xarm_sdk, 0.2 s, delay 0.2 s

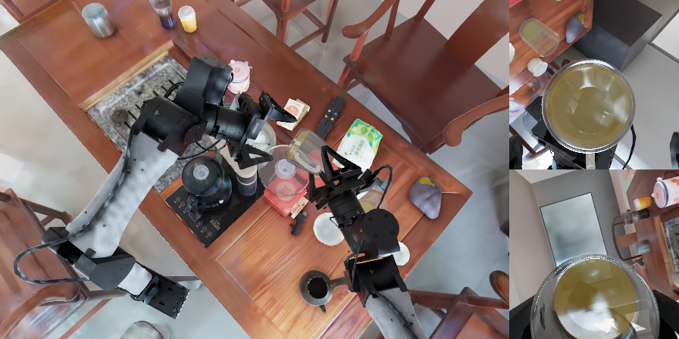R 413 34 317, 68 73 -5, -20 12 -97, 71. L 405 131 354, 36 -79 -50, 64 -17 75, 96. Camera 150 60 896, 30 14 -94, 43 -90 0
right.set_servo_cartesian([412.8, 33.6, 317.4, -92.9, 13.1, -43.4])
right.set_gripper_position(611)
left.set_servo_cartesian([405.0, 130.7, 353.8, 123.6, 26.4, 41.3])
left.set_gripper_position(828)

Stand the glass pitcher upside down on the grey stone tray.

right.set_servo_cartesian([412.8, 33.4, 317.3, -92.9, 13.1, -43.4])
right.set_gripper_position(474)
left.set_servo_cartesian([407.5, 123.5, 347.0, 123.8, 26.4, 41.5])
left.set_gripper_position(835)
